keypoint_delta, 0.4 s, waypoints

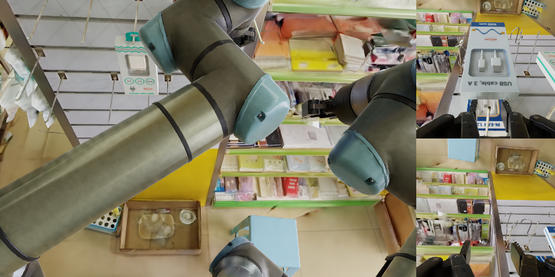R 292 509 397, -5 87 48, -100 -1 -7, 56. L 64 472 545, -3 84 54, -100 0 -6, 34. Camera 2081, 8 85 53, 100 -9 0

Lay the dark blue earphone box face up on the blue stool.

R472470520497492511505493512 L471483465534500502466501499
